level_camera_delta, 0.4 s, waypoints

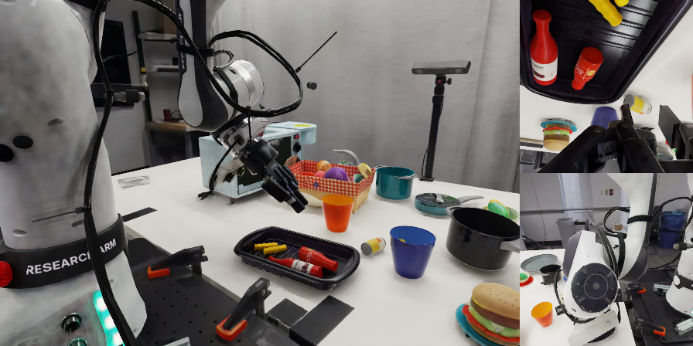R 78 254 647, 62 75 -24, 33 2 94, 32. Camera 360, -1 27 96, 100 4 0

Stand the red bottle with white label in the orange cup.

R455511436508525510493
